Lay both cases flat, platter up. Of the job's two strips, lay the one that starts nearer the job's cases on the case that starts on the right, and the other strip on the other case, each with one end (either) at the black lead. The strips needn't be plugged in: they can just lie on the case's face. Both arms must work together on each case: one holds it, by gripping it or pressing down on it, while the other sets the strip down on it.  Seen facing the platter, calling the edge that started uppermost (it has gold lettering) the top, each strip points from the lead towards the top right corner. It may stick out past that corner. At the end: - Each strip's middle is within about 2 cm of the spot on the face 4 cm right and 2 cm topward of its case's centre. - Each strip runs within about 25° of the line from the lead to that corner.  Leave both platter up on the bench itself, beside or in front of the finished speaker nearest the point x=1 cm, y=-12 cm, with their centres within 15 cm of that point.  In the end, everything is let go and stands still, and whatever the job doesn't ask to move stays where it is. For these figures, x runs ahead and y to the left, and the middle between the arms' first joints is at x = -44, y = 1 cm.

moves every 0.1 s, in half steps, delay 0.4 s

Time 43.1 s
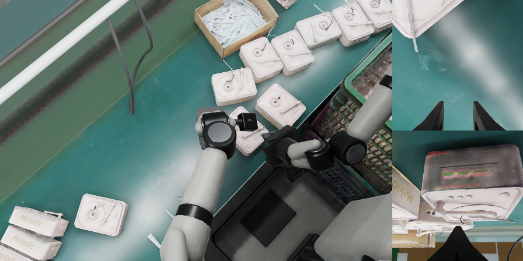C573 R549729319461575553420501441000e625646345 L511721313500600500516500401023e503637229

R519482532503500506500 L482510458500508502500
R527486531503500506500 L493520451500516500500
R544490539 L487530430498516500500
R523488531 L485518454500506502500
R517484532504500504500 L490520457500508500500
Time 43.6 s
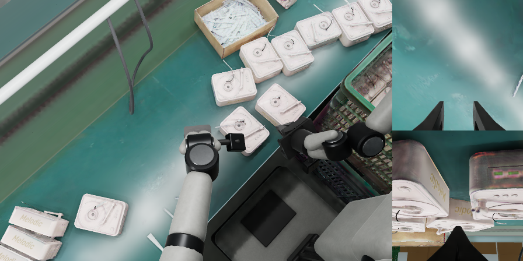C573 R558728324460575552421500439000e634638345 L505722301500600501508501400023e503632218

R523486531501498506500e548476485 L493524453500514500500
R534490536e554476482 L490530439498514500500
R529492529 L491524453500508500500
R504488517 L490516465500506500500
R491486509 L489514469500506500500
